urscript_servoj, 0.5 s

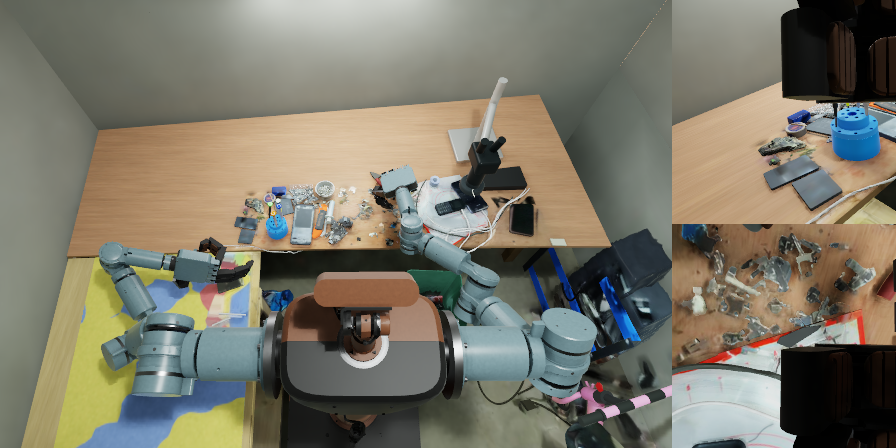R joints 146 -106 15 29 -26 -40 -108, 606 -142 58, -24 -23 -95, -94 31 16, 79, tips -75 -62 116, -95 -154 119, -72 -166 115, -14 -82 62, 5 -92 53. L joints -93 -52 -126 80 -103 -130 -16, 366 424 128, 94 4 -35, 3 -100 -1, 147, tips -81 47 121, -118 210 87, -92 222 82, -12 82 61, 8 92 53. Camera -181 35 1255, 50 1 -87, 0 -100 -2
servoj([2.5559, -1.8492, 0.2656, 0.5122, -0.4469, -0.6957, -1.8910]) # right
rq_move(115) # right
set_thumb([-0.075, -0.062, 0.116]) # right
set_index([-0.095, -0.154, 0.119]) # right
set_middle([-0.072, -0.166, 0.115]) # right
set_ring([-0.014, -0.082, 0.062]) # right
set_little([0.005, -0.092, 0.053]) # right
servoj([-1.6217, -0.9001, -2.2030, 1.3968, -1.8027, -2.2680, -0.2759]) # left
rq_move(0) # left
set_thumb([-0.081, 0.047, 0.121]) # left
set_index([-0.118, 0.210, 0.087]) # left
set_middle([-0.092, 0.222, 0.082]) # left
set_ring([-0.012, 0.082, 0.061]) # left
set_little([0.008, 0.092, 0.053]) # left

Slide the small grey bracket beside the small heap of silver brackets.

servoj([2.4923, -1.8594, 0.2459, 0.5209, -0.5181, -0.8040, -1.7994]) # right
rq_move(83) # right
set_thumb([-0.076, -0.059, 0.118]) # right
set_index([-0.101, -0.165, 0.116]) # right
set_middle([-0.077, -0.178, 0.113]) # right
